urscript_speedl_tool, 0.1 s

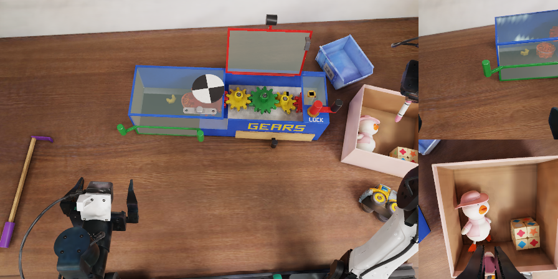R 433 676 370, 7 98 17, 94 -1 -35, 10. L -227 715 185, -2 29 96, 99 13 -2, 99. Camera 885, -1 93 37, 100 1 0

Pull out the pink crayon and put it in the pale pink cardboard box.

speedl(in_tool([0.008, 0.058, 0.029, 0.01, -0.03, -0.02]), a=5) # right
rq_move(255) # right
speedl(in_tool([0.000, 0.000, 0.000, 0.00, 0.00, 0.00]), a=5) # left
rq_move(1) # left
